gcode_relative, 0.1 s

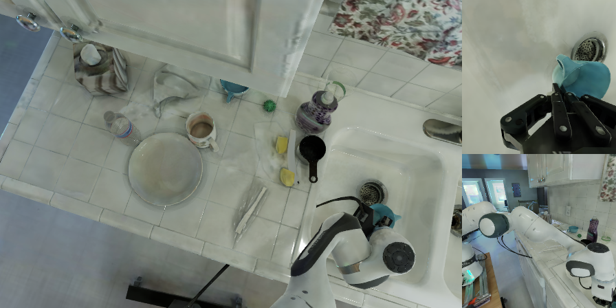R 571 -613 97, 20 -21 -96, 89 -38 27, 4. Camera 489 -162 1191, 22 4 -97, 19 -98 0

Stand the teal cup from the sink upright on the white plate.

G91 G1 X0.3 Y-0.3 Z0.0 A-0.2 B-0.1 C0.0 S0.2
